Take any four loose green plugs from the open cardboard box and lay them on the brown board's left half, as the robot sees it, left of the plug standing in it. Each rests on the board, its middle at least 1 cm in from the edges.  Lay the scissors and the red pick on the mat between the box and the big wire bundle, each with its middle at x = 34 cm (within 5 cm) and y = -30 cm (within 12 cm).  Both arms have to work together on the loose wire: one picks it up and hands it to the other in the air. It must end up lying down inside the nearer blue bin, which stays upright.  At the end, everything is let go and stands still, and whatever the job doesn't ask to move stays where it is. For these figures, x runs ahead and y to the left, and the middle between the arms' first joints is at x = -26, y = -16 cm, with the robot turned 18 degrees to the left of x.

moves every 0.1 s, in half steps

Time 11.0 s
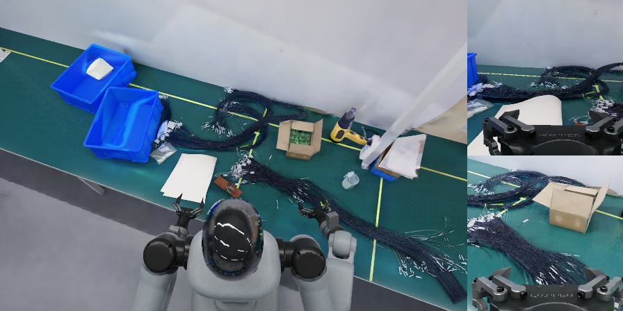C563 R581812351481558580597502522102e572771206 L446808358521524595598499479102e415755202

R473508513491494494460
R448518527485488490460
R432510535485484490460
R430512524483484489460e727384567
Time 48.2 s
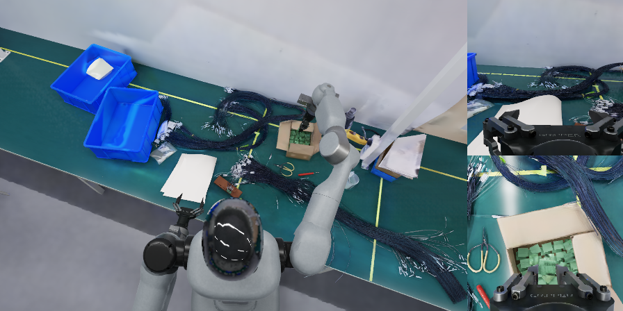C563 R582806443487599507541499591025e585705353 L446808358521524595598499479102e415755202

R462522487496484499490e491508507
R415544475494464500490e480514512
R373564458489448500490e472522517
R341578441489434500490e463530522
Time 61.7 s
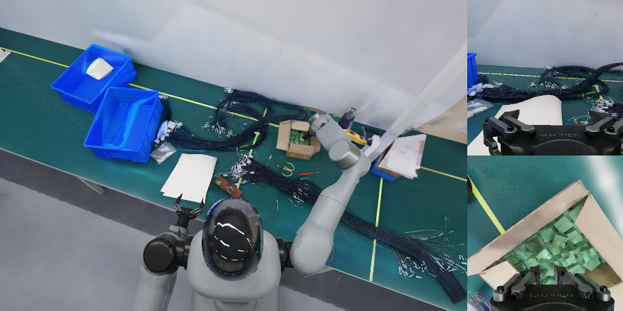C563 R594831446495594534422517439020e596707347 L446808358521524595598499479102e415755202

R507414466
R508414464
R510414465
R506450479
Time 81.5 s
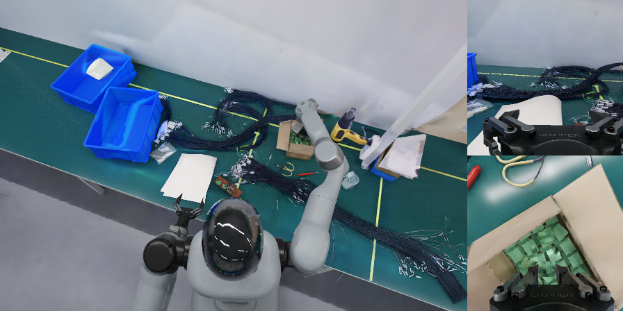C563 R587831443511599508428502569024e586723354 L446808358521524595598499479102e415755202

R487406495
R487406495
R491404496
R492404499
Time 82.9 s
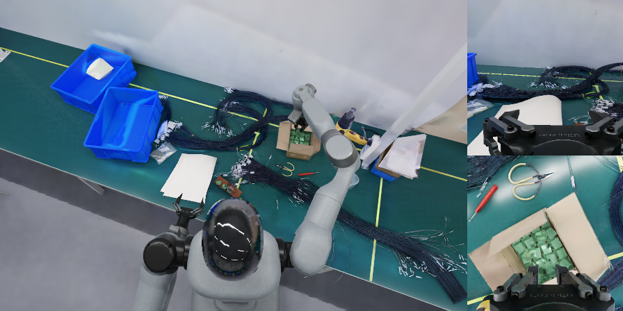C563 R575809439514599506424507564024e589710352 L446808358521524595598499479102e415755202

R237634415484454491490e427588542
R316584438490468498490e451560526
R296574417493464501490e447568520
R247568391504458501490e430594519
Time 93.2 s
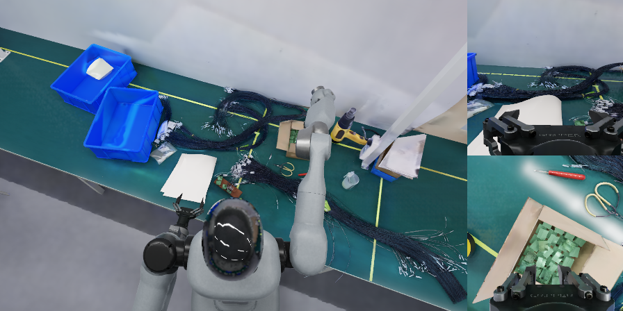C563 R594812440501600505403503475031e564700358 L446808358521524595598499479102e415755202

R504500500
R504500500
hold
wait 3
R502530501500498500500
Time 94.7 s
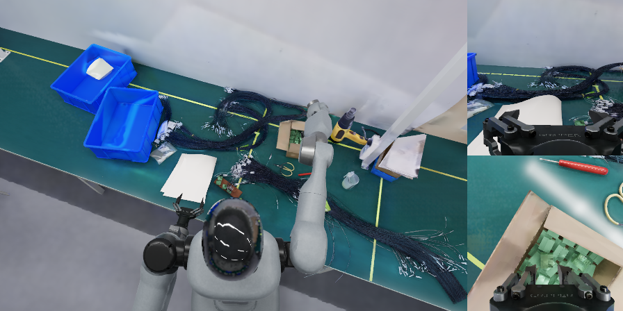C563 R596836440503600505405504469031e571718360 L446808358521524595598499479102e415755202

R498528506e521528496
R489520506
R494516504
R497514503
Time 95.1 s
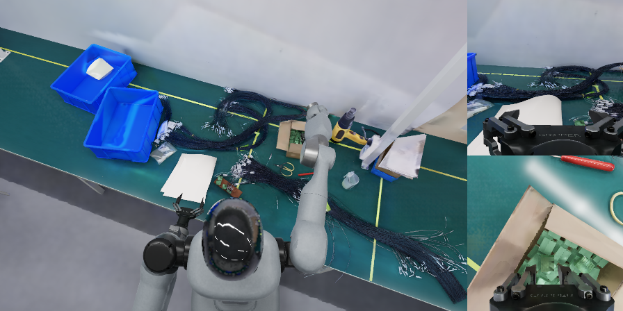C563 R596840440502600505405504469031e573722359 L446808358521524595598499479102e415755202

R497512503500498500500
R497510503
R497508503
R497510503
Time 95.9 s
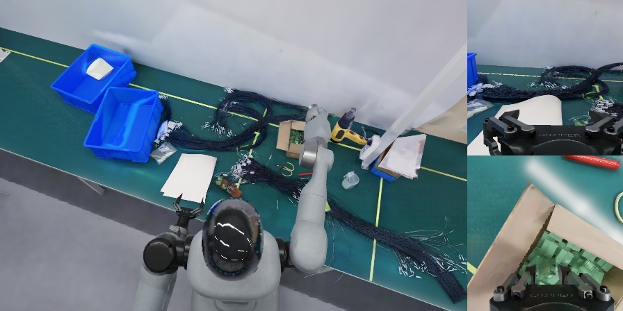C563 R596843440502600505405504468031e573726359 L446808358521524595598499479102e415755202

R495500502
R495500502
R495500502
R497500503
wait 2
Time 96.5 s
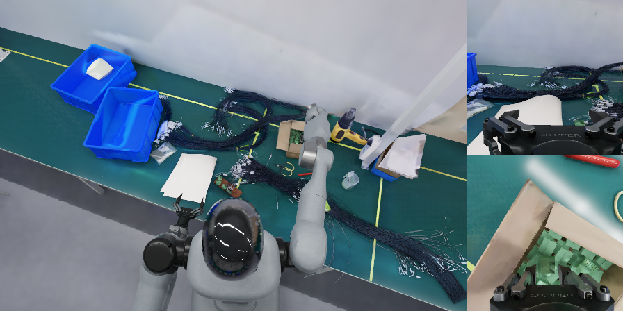C563 R596843440502600505405504468031e573726359 L446808358521524595598499479102e415755202

hold
hold
R498500499500500500478
R500500500500500500478
R500500500500500500486
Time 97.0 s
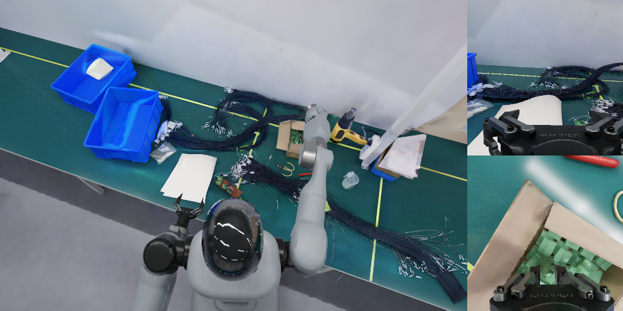C563 R596843440502600505405504468020e573726359 L446808358521524595598499479102e415755202

R500498500500500500490
R500500500500500500490
R500500500500500500490
R501488498
R501476498
R500444500
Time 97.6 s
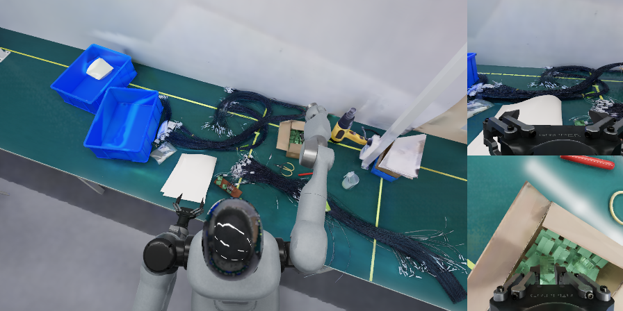C563 R595840440502600505405503468020e573722359 L446808358521524595598499479102e415755202

R503422497
R506410496
R507412492
R504414491e503428486
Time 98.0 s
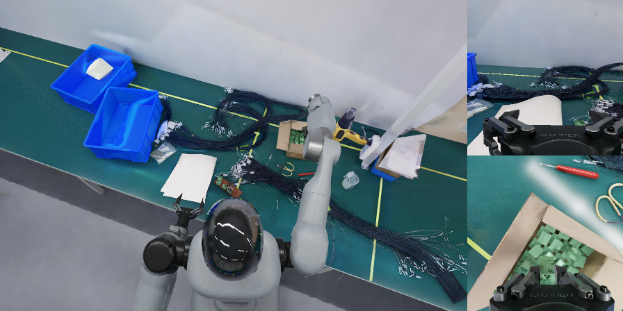C563 R595822440502600505405504468020e573707358 L446808358521524595598499479102e415755202

R506414491
R505450493
R503484497
R500504494
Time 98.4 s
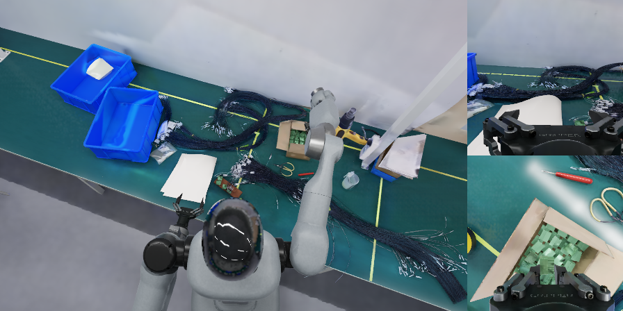C563 R595813439502600506405504468020e572699356 L446808358521524595598499479102e415755202

R501502496
R501502496
R501502496
hold
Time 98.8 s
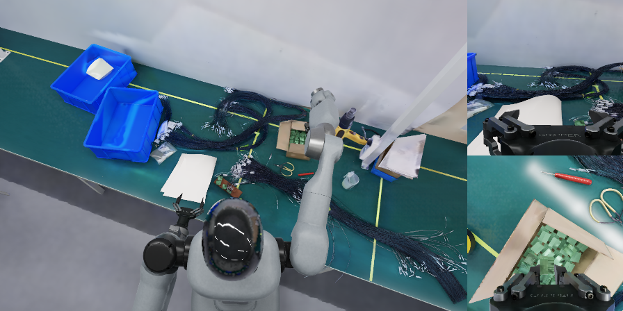C563 R595813439502600505405504468020e572699356 L446808358521524595598499479102e415755202

hold
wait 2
R474494490500504500490
R447488477500506500490
R433484469500504500490
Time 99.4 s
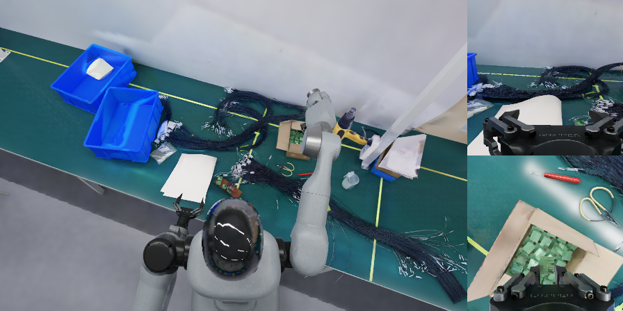C563 R589812436503600506404504471020e568694355 L446808358521524595598499479102e415755202

R458490477
R453492477497504501490
R441490474500508500490
R434486472501506498490
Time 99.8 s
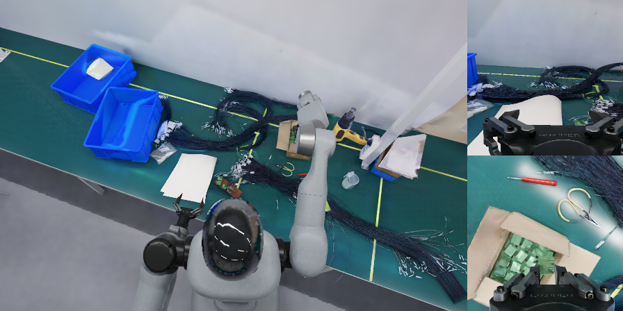C563 R578810432503600506403504476020e561686353 L446808358521524595598499479102e415755202

R457492479
R452494479497502501490
R441494474499506502490
R432492471500506500490
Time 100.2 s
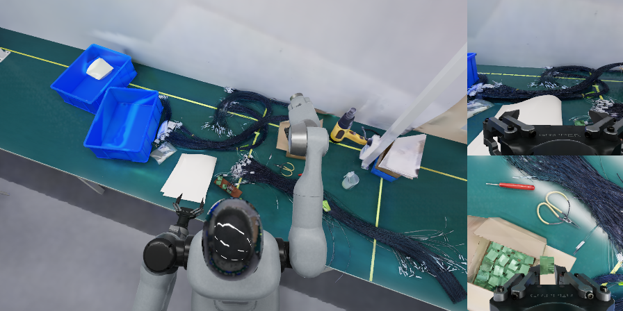C563 R567808427502600505402503480020e554680351 L446808358521524595598499479102e415755202

R457496479
R451498478500502500490
R441496474500506500490
R422496469499506502490
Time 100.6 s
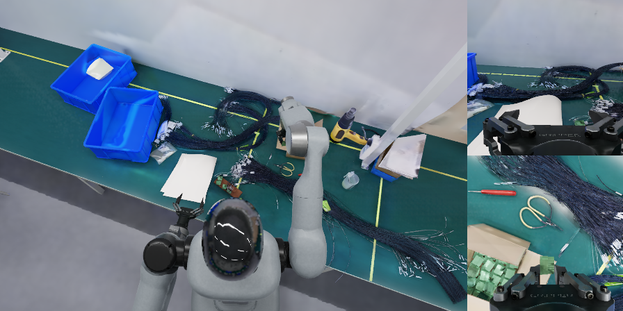C563 R557808422504600506401504484020e552675349 L446808358521524595598499479102e415755202

R450498480
R448498479499502502490
R441498474499506502490
R424498470499506504490
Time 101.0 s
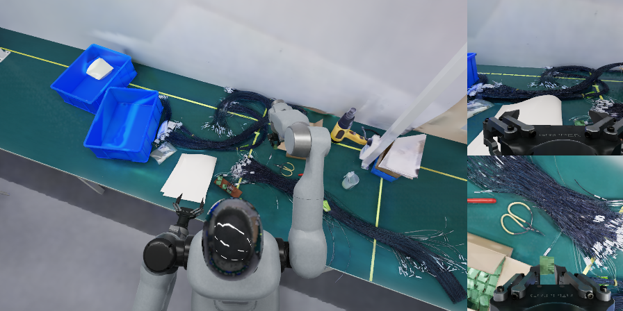C563 R546807417504600505401504489020e552673347 L446808358521524595598499479102e415755202

R450498480e523496496
R449500482502504501490e519498497
R440500478501508503490
R424502470499504502490
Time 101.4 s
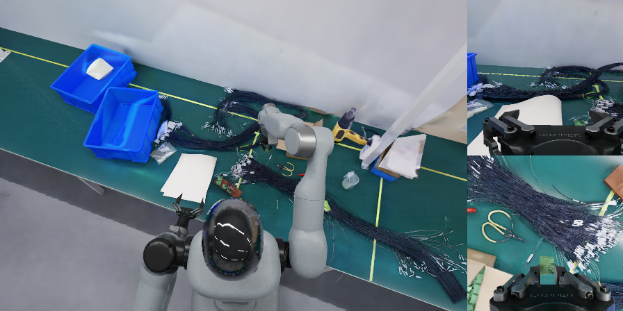C563 R535808413504600504400504493020e553672346 L446808358521524595598499479102e415755202

R453500483e514504501
R448504479499504502490e517508505
R439508476500508504490
R426510470501506503490
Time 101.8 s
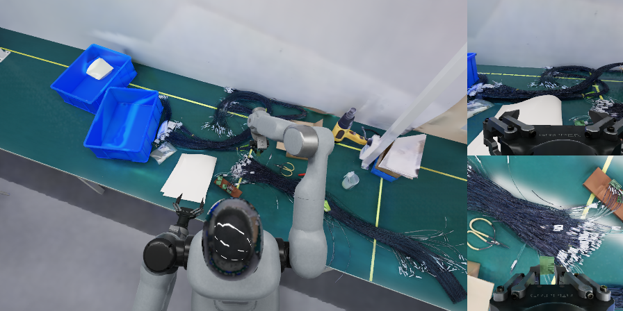C563 R524808408503600505400504498020e554673347 L446808358521524595598499479102e415755202

R452504481e513514510
R450510480499502502490e518522514
R441516476499506502490
R428520469499506502490
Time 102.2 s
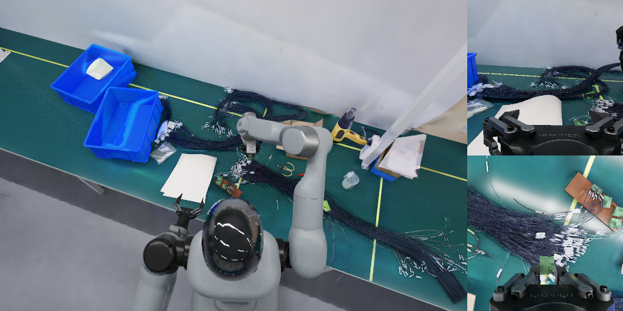C563 R513811404504600505400504502020e554676349 L446808358521524595598499479102e415755202

R452512481e513528516
R454518480499504502490e518536520
R444526478499508502490
R429532472499508502490
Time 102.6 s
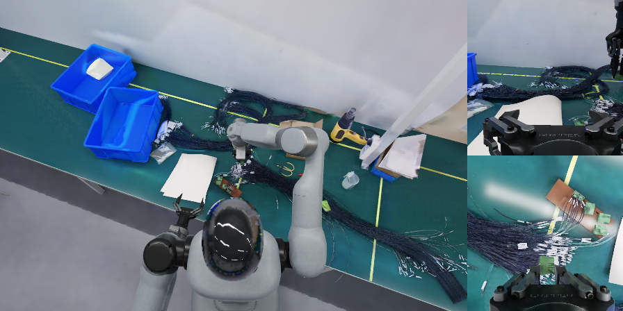C563 R504815399505600504400505506020e553682352 L446808358521524595598499479102e415755202

R454520486e513546522
R455526484499504504490e513550522
R450536484500508504490
R444542478499506502490
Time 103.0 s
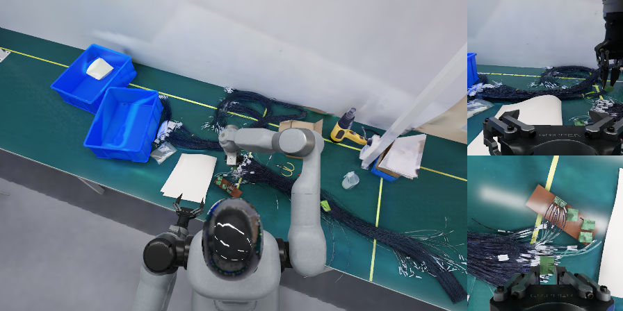C563 R495822395505600504401504510020e553692357 L446808358521524595598499479102e415755202

R459528484e509564521
R463524490501504503490e510558517
R467522491501506503490
R470520488499506502490
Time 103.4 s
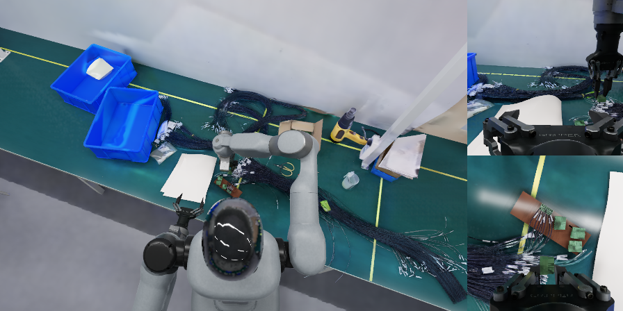C563 R488827392505600504401504513020e554702360 L446808358521524595598499479102e415755202

R474516494e507548509
R480514496e513550510
R481512494
R486506499499504502490
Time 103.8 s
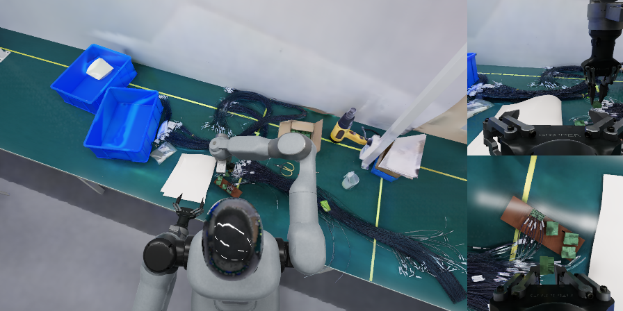C563 R485830391505600503401504513020e554709361 L446808358521524595598499479102e415755202

R488504502e514540503
R489506500e517550505
R487508495
R487506499
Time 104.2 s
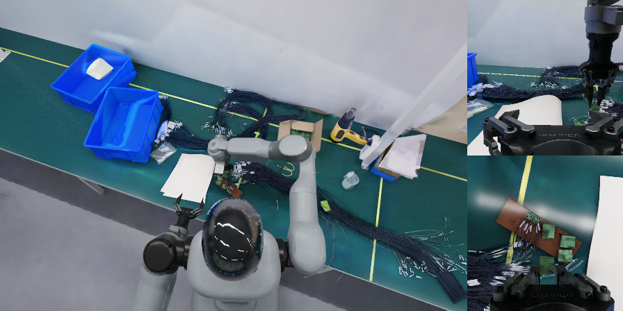C563 R483832390505600503401504514020e556716362 L446808358521524595598499479102e415755202

R492502503502504501490e508530501
R495500502e511526500
R496500500
hold
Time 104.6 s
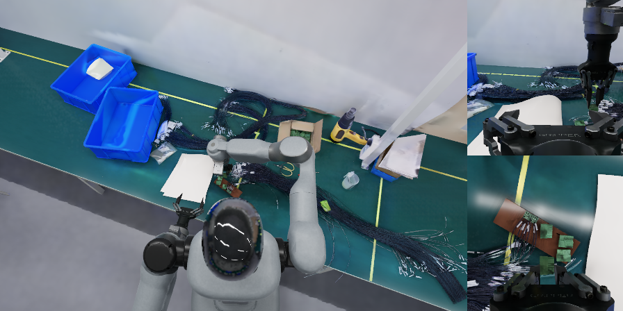C563 R482832390505600504401504515020e556719362 L446808358521524595598499479102e415755202

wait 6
R498520488
R496538477
R497540471
R497534480e507544499
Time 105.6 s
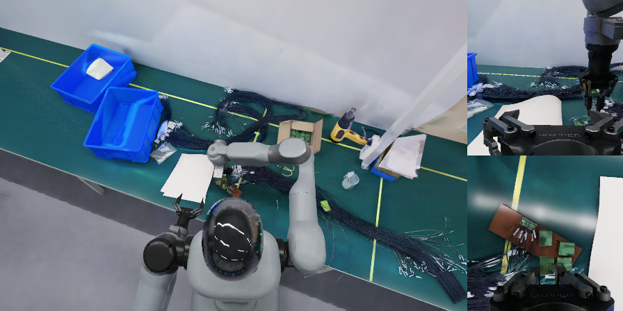C563 R482838388505600504401504516020e556723362 L446808358521524595598499479102e415755202

R497528490e510548497
R497526490
R499518497
R499516497
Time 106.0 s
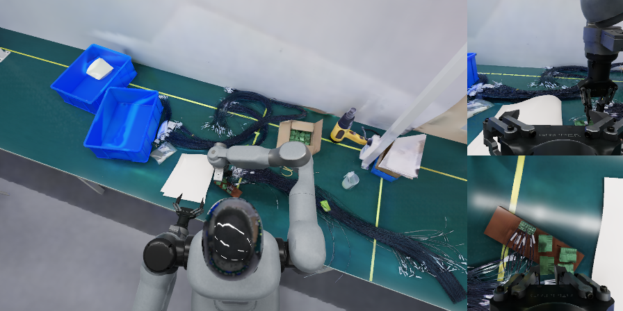C563 R482842387504600504401504516020e557730362 L446808358521524595598499479102e415755202

R499516497e505526498
R500514496e506530496
R498508495
R499508497
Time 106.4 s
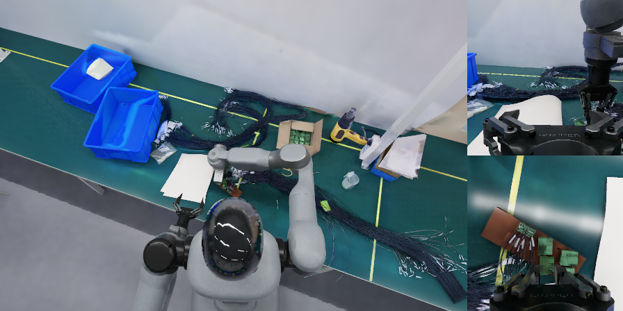C563 R481844386504600504401504516020e558734361 L446808358521524595598499479102e415755202

R500510500
R499508497
R499504497e503514497
Re503512497
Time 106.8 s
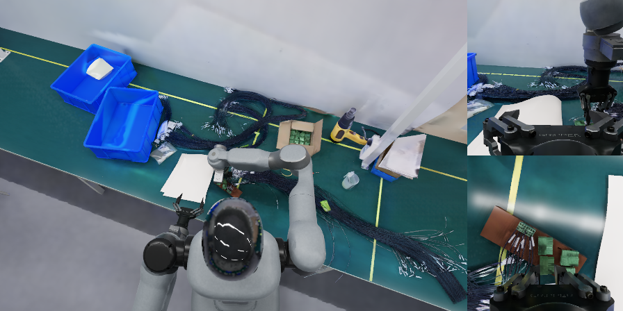C563 R482845386505600504401504516020e558735361 L446808358521524595598499479102e415755202

R499504497
R499502497
R499502497
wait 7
R499502497500500500514
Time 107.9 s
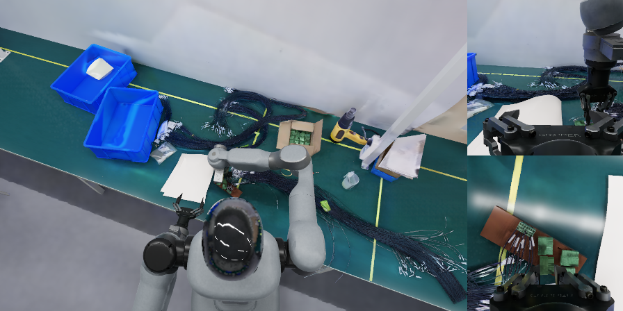C563 R481845386504600504401504516021e558736361 L446808358521524595598499479102e415755202

R499502497500500500508
hold
hold
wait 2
R501468503
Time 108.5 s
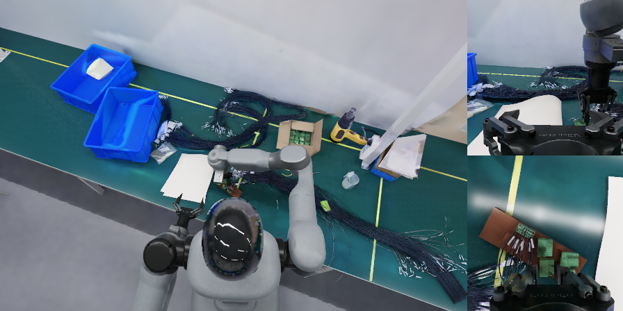C563 R481845386505600504401504516028e558735361 L446808358521524595598499479102e415755202

R502438501
R498422506
R499424504
R499454504
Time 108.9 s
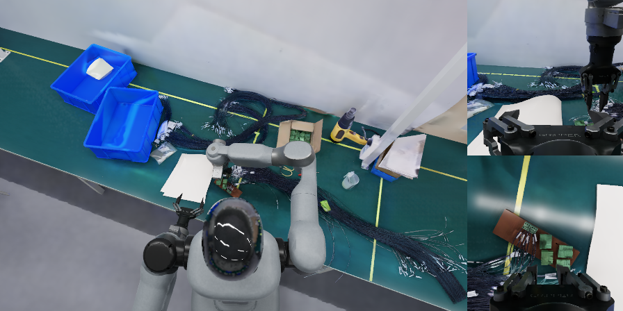C563 R481832386505600504401504516028e560728361 L446808358521524595598499479102e415755202

R500484504
hold
hold
hold
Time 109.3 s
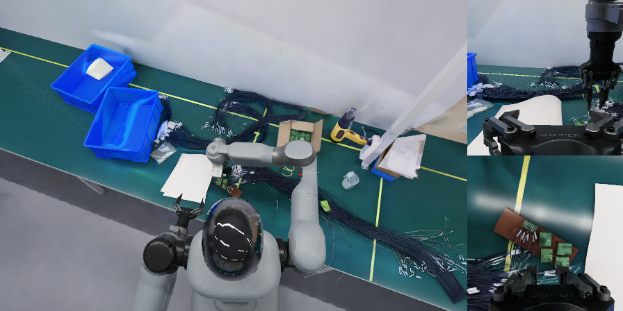C563 R481831386504600504401504516028e561728361 L446808358521524595598499479102e415755202

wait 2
R516502498499516502500
R530504495499534502500
R538506496499538502500
R535504493499536502500
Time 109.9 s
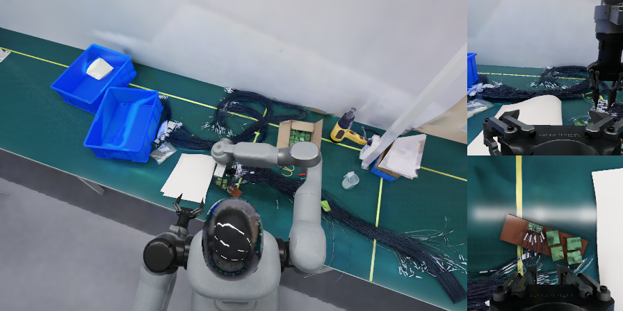C563 R488831386504600503408503538028e567728360 L446808358521524595598499479102e415755202

R537504493499538502500e530488495
R537504493500538500500e530484495
R541504499503538499500
R538506496502538501500
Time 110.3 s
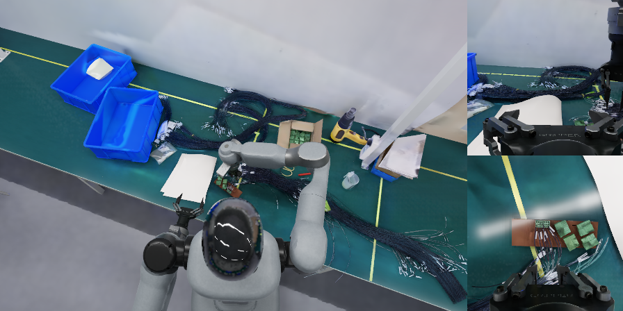C563 R495832384505600502423502564028e573728359 L446808358521524595598499479102e415755202

R537508493499536502500
R535506494499536502500
R534504496501538503500e535494488
R535504494501538503500e535492488
